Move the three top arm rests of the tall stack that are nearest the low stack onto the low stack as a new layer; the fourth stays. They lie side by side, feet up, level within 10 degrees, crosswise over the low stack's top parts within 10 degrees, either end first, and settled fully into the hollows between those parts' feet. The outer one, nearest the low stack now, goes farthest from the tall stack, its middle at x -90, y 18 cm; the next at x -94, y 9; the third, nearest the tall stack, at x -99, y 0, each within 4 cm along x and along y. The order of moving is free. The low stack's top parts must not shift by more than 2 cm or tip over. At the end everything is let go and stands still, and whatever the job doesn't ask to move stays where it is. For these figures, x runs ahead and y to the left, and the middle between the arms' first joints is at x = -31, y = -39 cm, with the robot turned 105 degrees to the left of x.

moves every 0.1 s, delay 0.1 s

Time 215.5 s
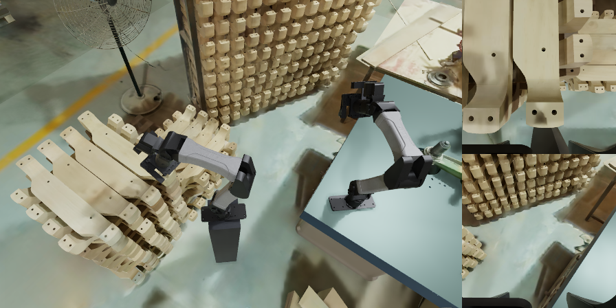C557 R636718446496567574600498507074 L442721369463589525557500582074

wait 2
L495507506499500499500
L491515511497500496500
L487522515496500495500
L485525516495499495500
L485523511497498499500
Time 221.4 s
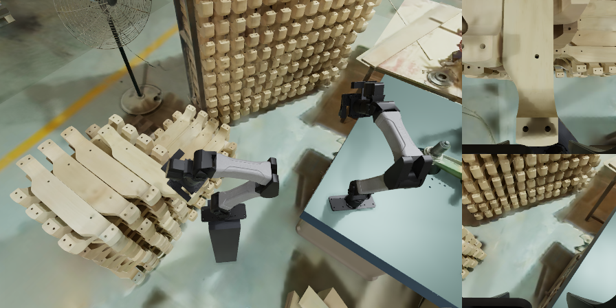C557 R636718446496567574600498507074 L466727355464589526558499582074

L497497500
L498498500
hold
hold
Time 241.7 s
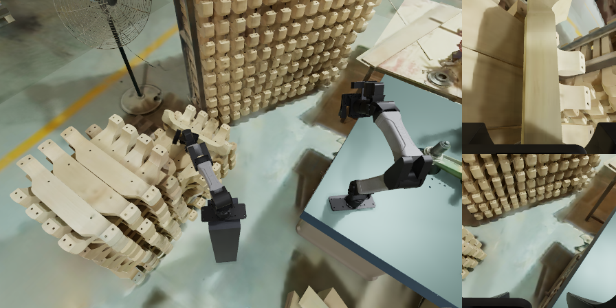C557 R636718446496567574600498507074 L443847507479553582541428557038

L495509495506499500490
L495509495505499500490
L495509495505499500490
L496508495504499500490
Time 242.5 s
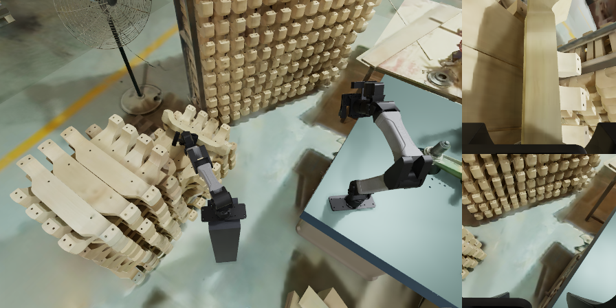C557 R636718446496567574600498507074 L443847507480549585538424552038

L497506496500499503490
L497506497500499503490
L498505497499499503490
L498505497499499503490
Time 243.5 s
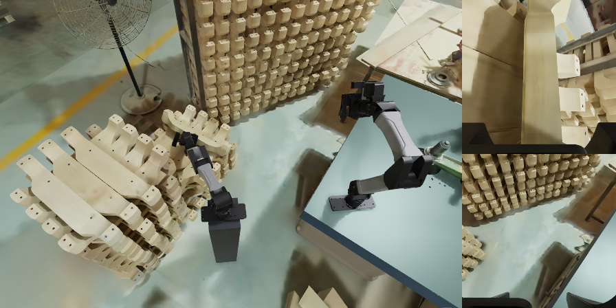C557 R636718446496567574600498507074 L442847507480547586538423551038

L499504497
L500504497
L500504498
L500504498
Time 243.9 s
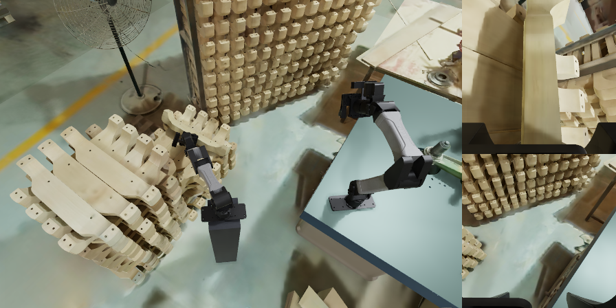C557 R636718446496567574600498507074 L442847507478546586539423551038

L500504498497501500490
L500504498497501500490
L500504498497501500490
L500504498497501500490
L500504498
L500498499497501500517
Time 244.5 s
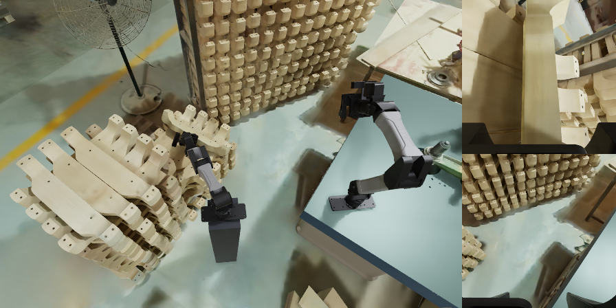C557 R636718446496567574600498507074 L442847507478546586539423551038

L501493500498500499517
L495493491497500500518
L493493484497499495500
L490486484500499493500
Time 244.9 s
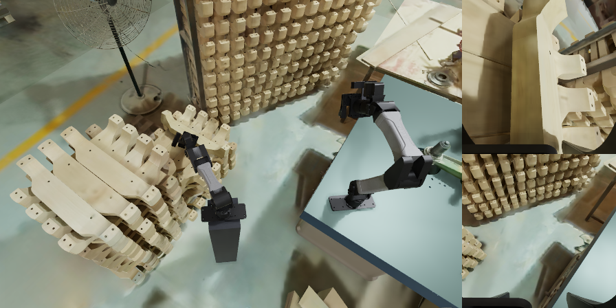C557 R636718446496567574600498507074 L440850503475549584545430555057

L490481486502500493500
L489477484502500494500
L492474484502500493500
L503463486499502494509
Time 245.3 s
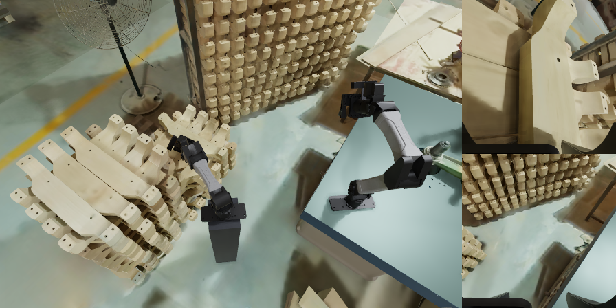C557 R636718446496567574600498507074 L432848496470550581547434558056

L513463481494503494509
L523464472489503495512
L527466466485501495505
L532467461483501495506
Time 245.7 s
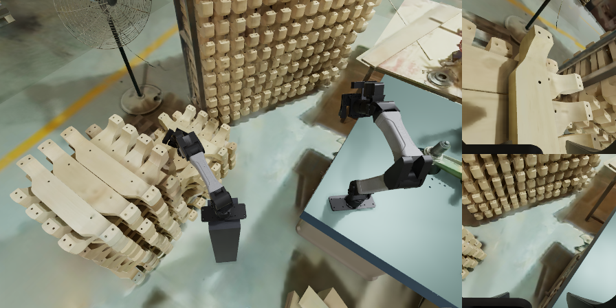C557 R636718446496567574600498507074 L429829492468548581555440558070

L534468458483500495500
L542471454481501494500
L549476450480501493500
L553480446478501491500
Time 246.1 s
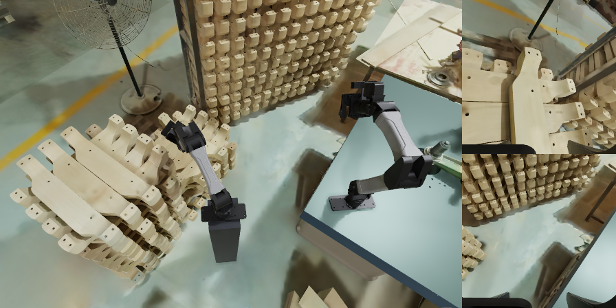C557 R636718446496567574600498507074 L431807485462550578562451561072

L553483442477501491500
L552484440477501491500
L552485438476500491500
L552486436475500490500
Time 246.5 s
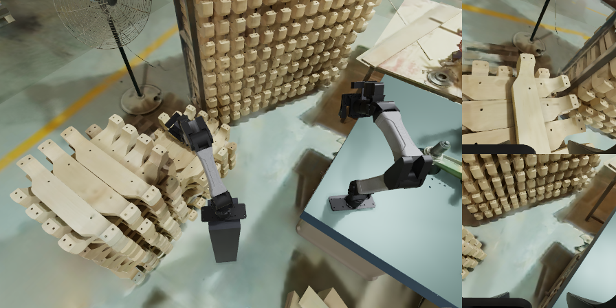C557 R636718446496567574600498507074 L438790478461553575568462563072

L553488434474500490500
L545508443477499488500
L545511440476499488500
L538530447477498486500
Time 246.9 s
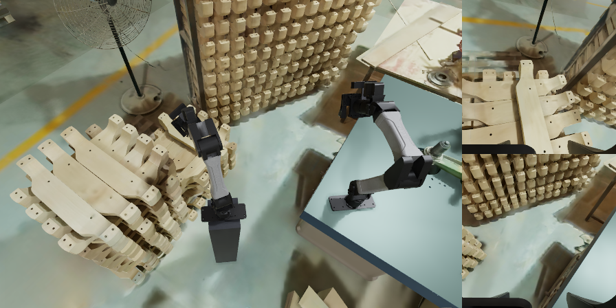C557 R636718446496567574600498507074 L446769469458555572573473563072

L535540450478497484500
L538525448478497486500
L545509440476498489500
L551489434476499491500
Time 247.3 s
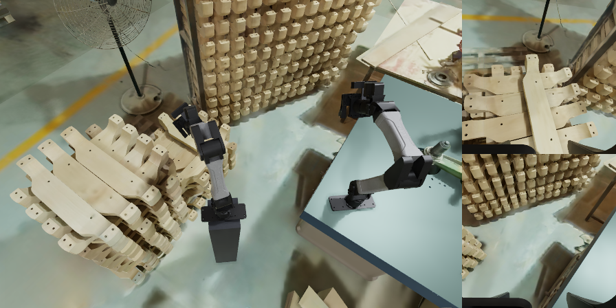C557 R636718446496567574600498507074 L449766463457561567573481565072

L552479434477500493500
L549484431475499493500
L538509439475497490500
L533511438474496490500
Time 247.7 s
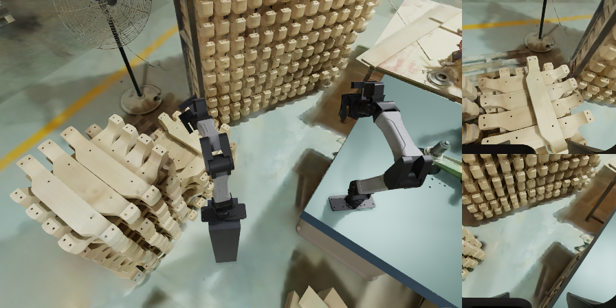C557 R636718446496567574600498507074 L458748454455561566577489563072

L531506433474496490500
L527498423475495489500
L522489419478494488500
L515495420480492487500
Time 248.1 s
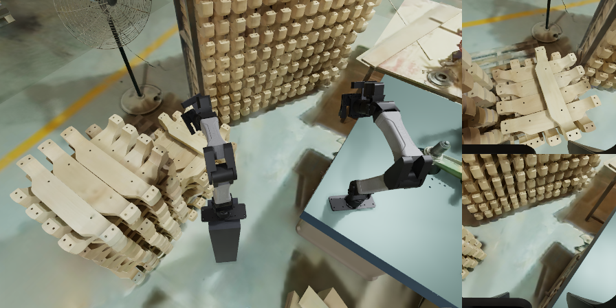C557 R636718446496567574600498507074 L463737441454567558577499563072

L512506423480492485500
L509515425480492484500
L514524441481494483500
L518520445483495482500
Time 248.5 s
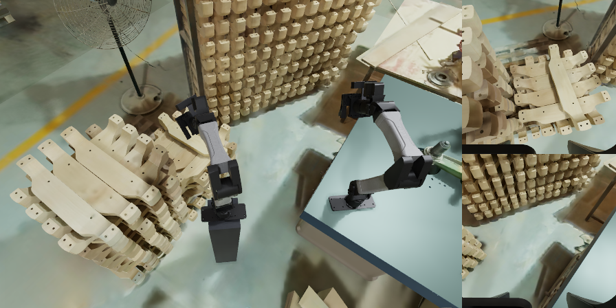C557 R636718446496567574600498507074 L459727426450570551574503567072

L520515447485495481500
L519510441486494480500
L521512451488495481500
L522514451489496481500
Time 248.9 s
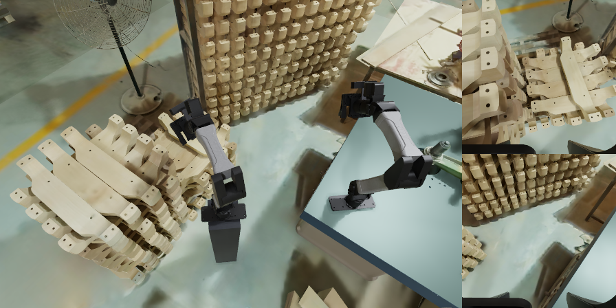C557 R636718446496567574600498507074 L455723414449573546571506570072

L521517449488496479500
L518515444488495479500
L515515444489495479500
L515518446490497478500
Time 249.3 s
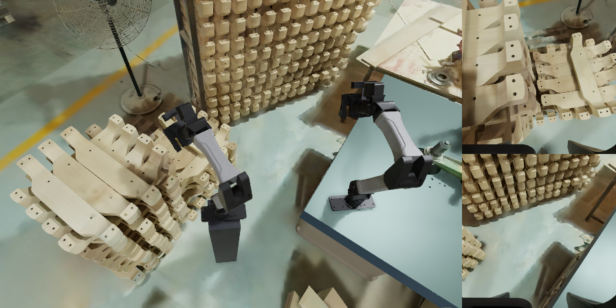C557 R636718446496567574600498507074 L451719402448575541568508573072

L514523448491497477500
L514526451492498477500
L515527456494499477500
L514526460496499477500
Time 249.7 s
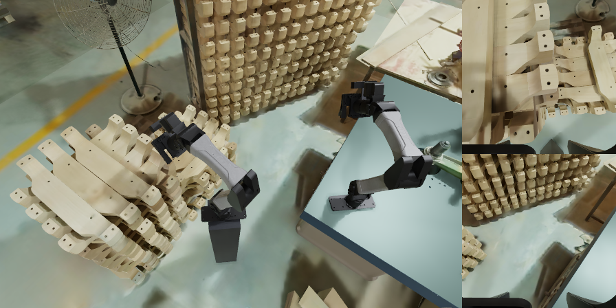C557 R636718446496567574600498507074 L443718386447578533563511577072

L522525475498500477500
L521524478499500477500
L518525477500500477500
L512526470501497476500
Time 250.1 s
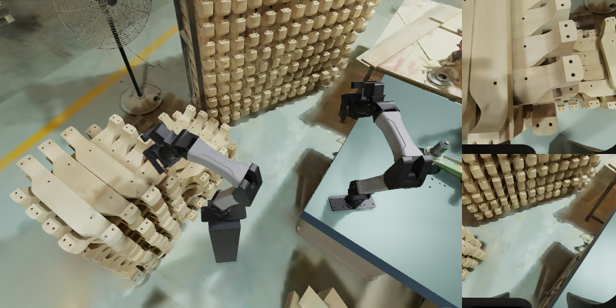C557 R636718446496567574600498507074 L438718375447580529563514577072

L517528480502498476500
L518528485504499475500
L516527484505499475500
L512526480506497475500
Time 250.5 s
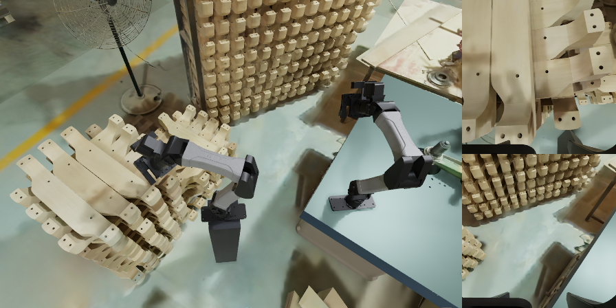C557 R636718446496567574600498507074 L432719365447582524561517577072

L517526487506497476500
L520526495508498477500
L522524499509497477500
L521524500510496478500
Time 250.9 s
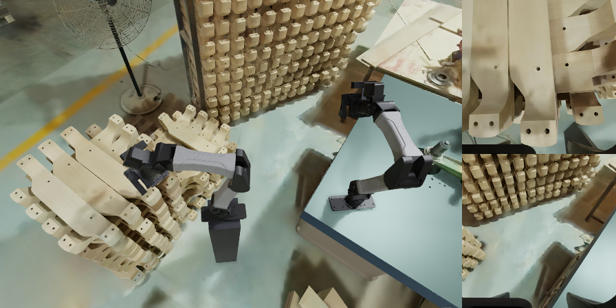C557 R636718446496567574600498507074 L426720354450584520561518577072

L522524501510495478500
L524525505511495478500
L525524508511495478500
L525524509512495478500
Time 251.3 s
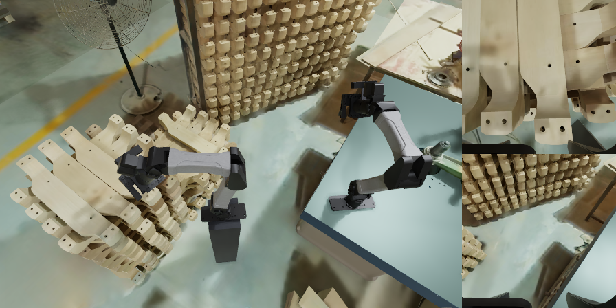C557 R636718446496567574600498507074 L423720349450585518560519577072

L526524510512495478500
L526524510512494478500
L526524511512494478500
L527524514513494479500
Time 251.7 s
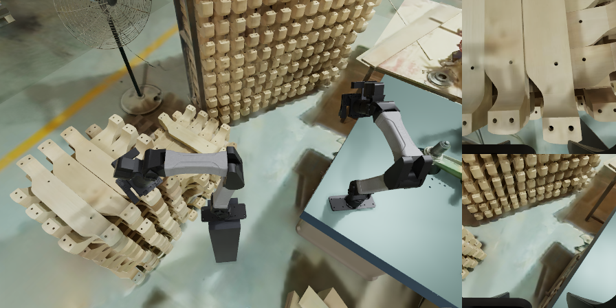C557 R636718446496567574600498507074 L422720346451585517560519577072

L528524516513494479500
L529523517513494479500
L530524518513494479500
L530524518513494479500
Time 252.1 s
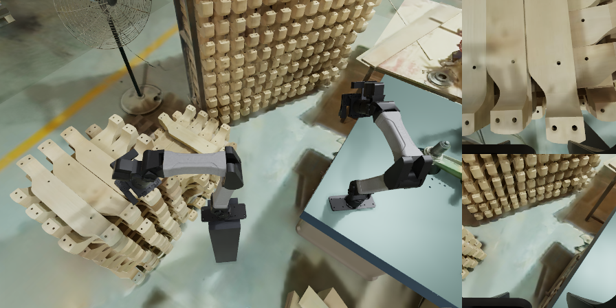C557 R636718446496567574600498507074 L421720345451585517561519577072

L530524518513494479500
L529522517512494480500
L527517514510494483500
L524513510507494487500
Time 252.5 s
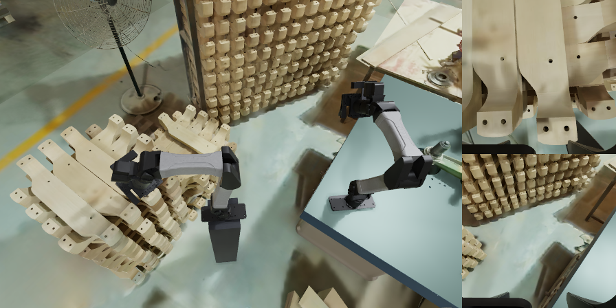C557 R636718446496567574600498507074 L423723348458588522562510578072

L519509506505495490500
L513507503503496493500
L507502501501498496500
L502501500
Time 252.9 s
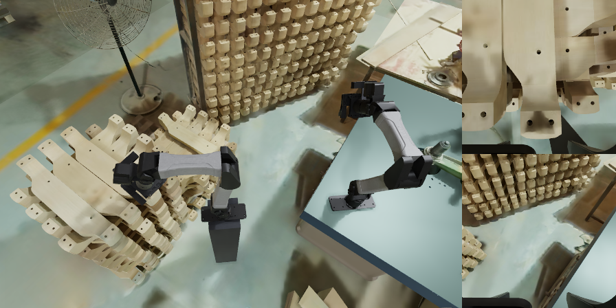C557 R636718446496567574600498507074 L428725350466590525559500581072

hold
L498500499
L497500498
L498500498
L498500499
L498500499
L498500499
L498500498
L498500498
L492506503498499499500
L487512507496499497500
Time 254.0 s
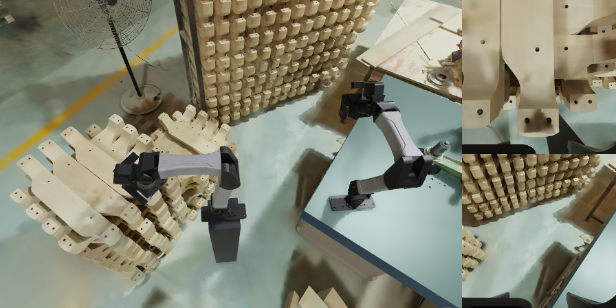C557 R636718446496567574600498507074 L429726350467591525558498581072

L485516507496498497500
L485516506497498500500
L488514501497497502500
L490514500498497503500
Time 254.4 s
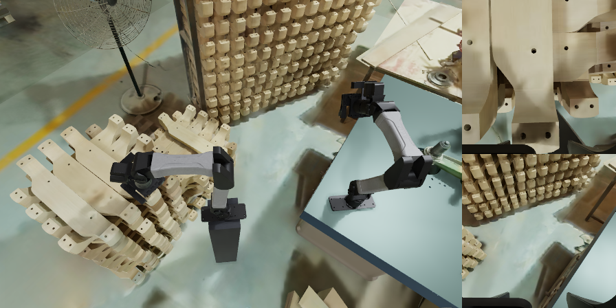C557 R636718446496567574600498507074 L427731353473593524559496581072

L488517502498498503500
L486519503498498504500
L484522505499499504500
L482524506499498504500
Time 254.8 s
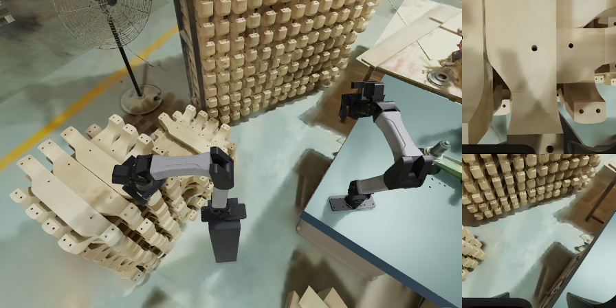C557 R636718446496567574600498507074 L426738353473594523558496581072

L484516504499498504500
L486507502499498505500
L488499501499498506460
L491498500499499505460
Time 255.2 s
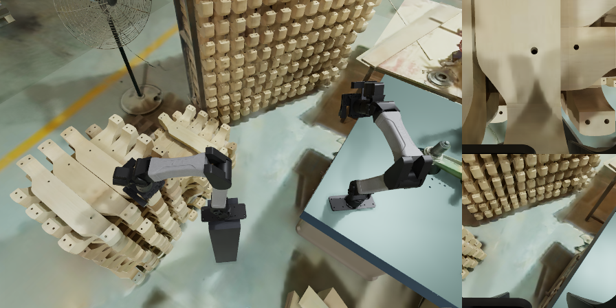C557 R636718446496567574600498507074 L424743354473594523558497582066

L494498501499499503460
L494498502500499503460
L494498502500499503460
L495498501500499503460
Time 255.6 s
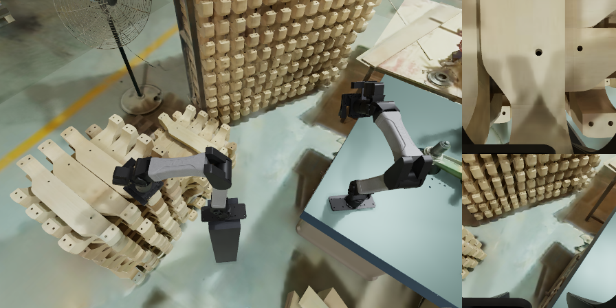C557 R636718446496567574600498507074 L423743354472594521558498582059

L501487501500499503490
L507476500500499503490
L519472499500498503490
L531468497500497503490
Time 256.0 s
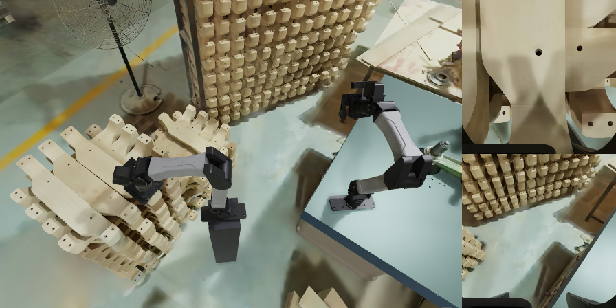C557 R636718446496567574600498507074 L424743354472594521557498582058

L545470494500496503490
L554476492500496503490
L552484492500497500490
L551488492499497499490
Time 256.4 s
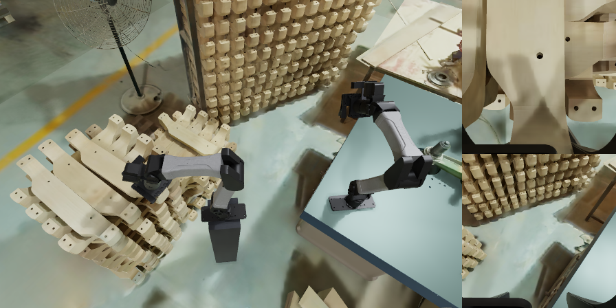C557 R636718446496567574600498507074 L434738354468593521554499584058

L549491491499497500490
L545492491499497500490
L548494491499497499490
L548497491499497499490
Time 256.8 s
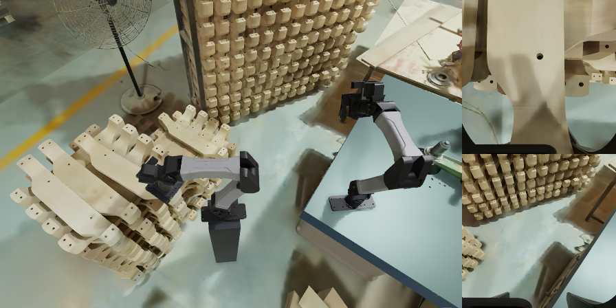C557 R636718446496567574600498507074 L446738353467592520551499586058

L542503491
L537507491
L529511491
L525514492
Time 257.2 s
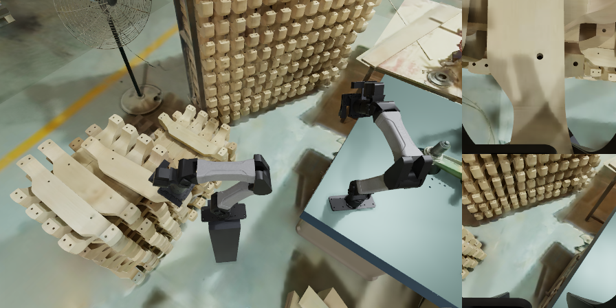C557 R636718446496567574600498507074 L456741352466592519548500588058

L519509493
L513501494
L509497495
L509497496
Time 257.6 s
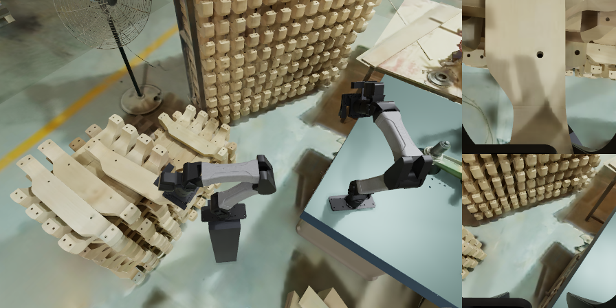C557 R636718446496567574600498507074 L459744351466592519548499588058

L509497496499501498516
L509497496499501498516
L509497497499501498516
L508498499
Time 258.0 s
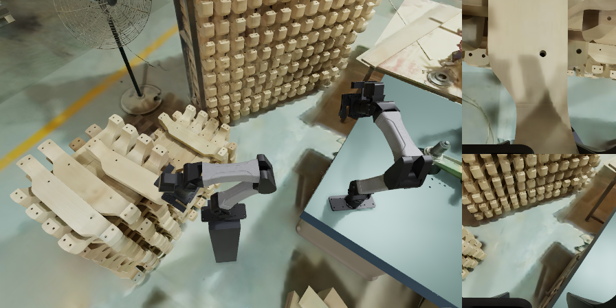C557 R636718446496567574600498507074 L459744350466592519547500588074

L506498500
L502498500
L501480499
L500463498501500502500
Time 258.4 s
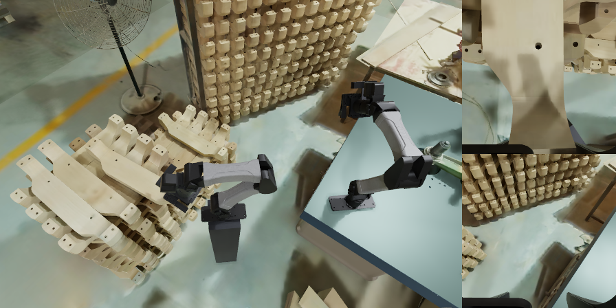C557 R636718446496567574600498507074 L461744350468593519549499587074

L498452497503500506500
L500453498505500507500
L503474502506501502500
L503491506506503499500
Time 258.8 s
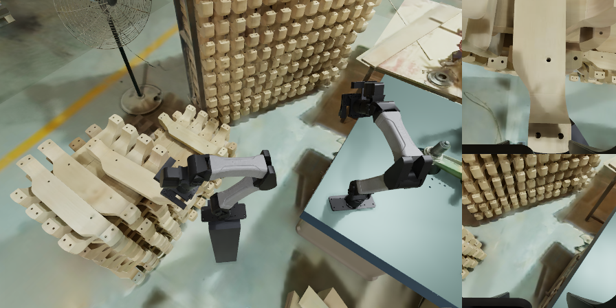C557 R636718446496567574600498507074 L460727347457589516545506589074

L503504509505504496500
L501505508505503496500
L499504507504502497500
L498504507504502498500
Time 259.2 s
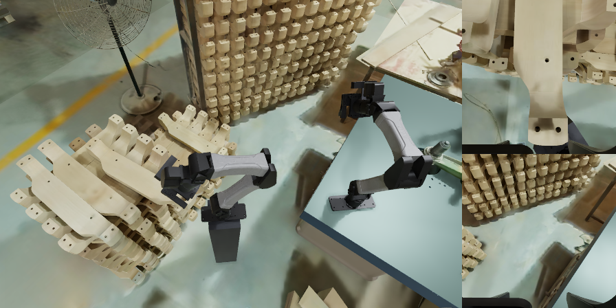C557 R636718446496567574600498507074 L461726347458589518547504588074

L498503506504502498500
L499503504
L499502502
L500502501
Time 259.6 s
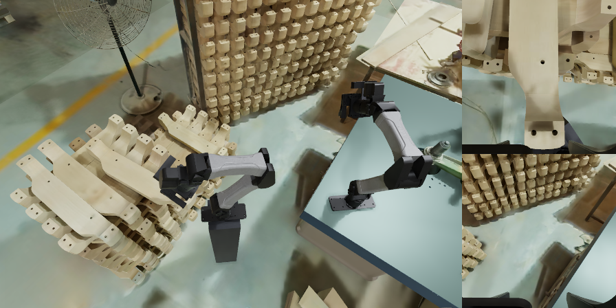C557 R636718446496567574600498507074 L461726348459589522548501588074

hold
hold
L500502499
hold
hold
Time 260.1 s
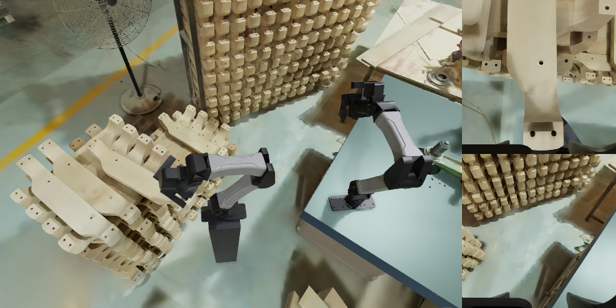C557 R636718446496567574600498507074 L461726349460589523549500587074

hold
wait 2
L488504499507499503500
L476508499514498505500
L466511498520498507500
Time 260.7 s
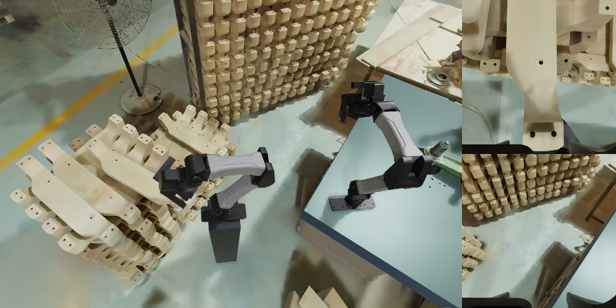C557 R636718446496567574600498507074 L460728348460588525547496588074

L459510500522500510500
L462507500522500512500
L467505500522499512500
L473504499522498512500
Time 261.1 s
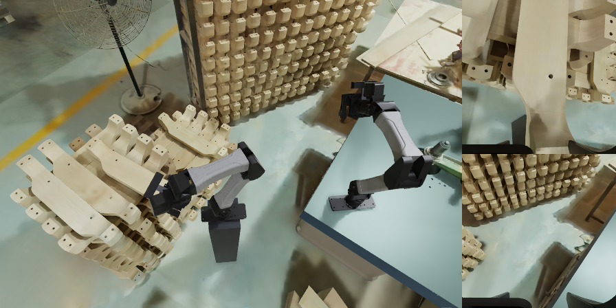C557 R636718446496567574600498507074 L452734347459581543541474588074

L476504498523498510500
L478505498523498509500
L479506497523498509500
L481506499522497507500
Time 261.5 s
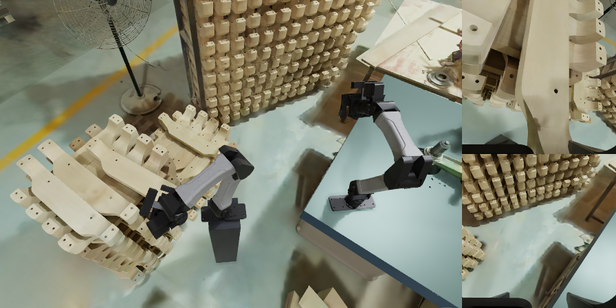C557 R636718446496567574600498507074 L447737346454566559537453580074

L483507501522496506500
L485508503521496503500
L486509504521496501500
L486509506519496499500
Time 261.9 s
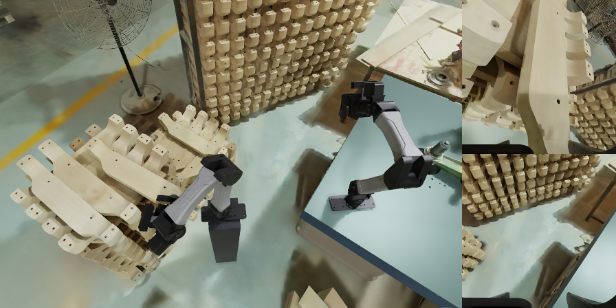C557 R636718446496567574600498507074 L444741347451551571533436569074

L487510507517497499500
L489508510512498499500
L490508512508500499500
L491507515505501499500
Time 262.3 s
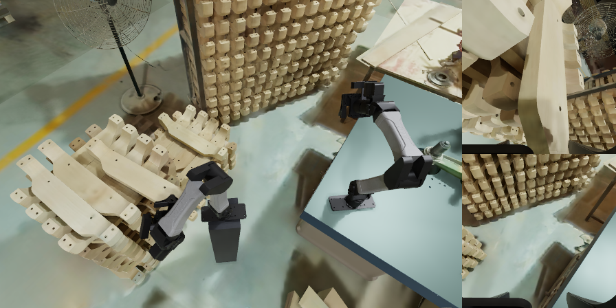C557 R636718446496567574600498507074 L442745350451538579527421555074

L491507516504502498500
L491508516504501498500
L491508516503501497500
L492506510
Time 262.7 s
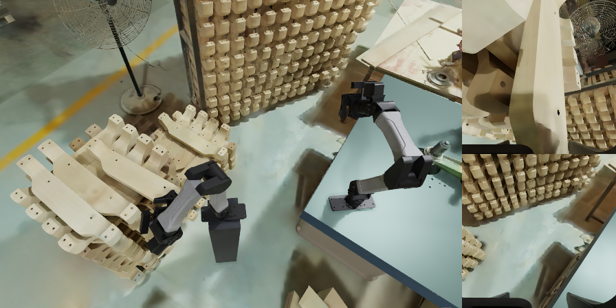C557 R636718446496567574600498507074 L441747357455535582525417549074

L492503503
L493501498499499502492
L494499498499499503492
L495496499499500503460
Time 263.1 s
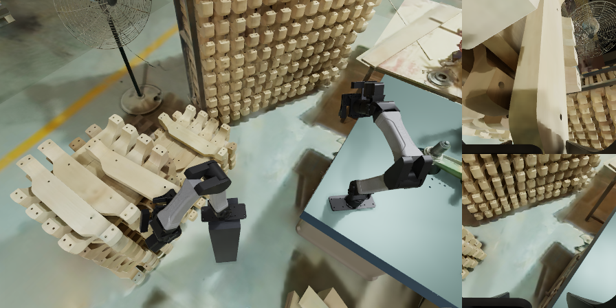C557 R636718446496567574600498507074 L441749359457534583523415547066

L495494498498500503460
L495492498497500503460
L495488497497500504460
L495484497497501504460
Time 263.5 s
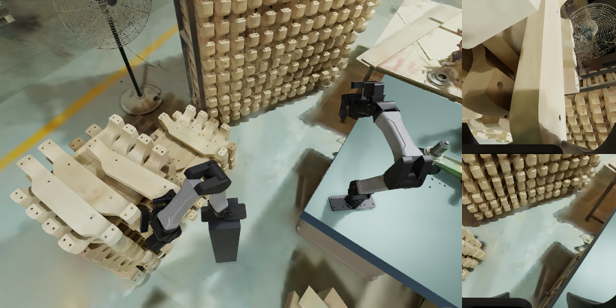C557 R636718446496567574600498507074 L441748359456534583522414546054

L495481497497501504460
L497477501490501507490
L498474506483501510460
L500471509478501513460
